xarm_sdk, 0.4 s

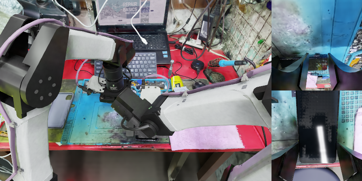R 225 -38 18, 62 -6 -79, -7 -100 2, 75. L 328 31 30, 2 -1 -100, 100 -8 2, 37. Camera -80 2 558, 67 -1 -75, -1 -100 0
right.set_servo_cartesian([225.1, -38.4, 18.4, 178.6, -38.2, -3.2])
right.set_gripper_position(731)
left.set_servo_cartesian([328.2, 30.7, 29.7, 178.8, 0.3, 85.3])
left.set_gripper_position(364)

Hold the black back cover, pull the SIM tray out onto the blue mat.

right.set_servo_cartesian([226.6, -37.1, 19.7, 179.1, -38.6, -3.5])
right.set_gripper_position(334)
left.set_servo_cartesian([325.5, 12.1, 12.6, 180.9, -0.5, 86.3])
left.set_gripper_position(371)
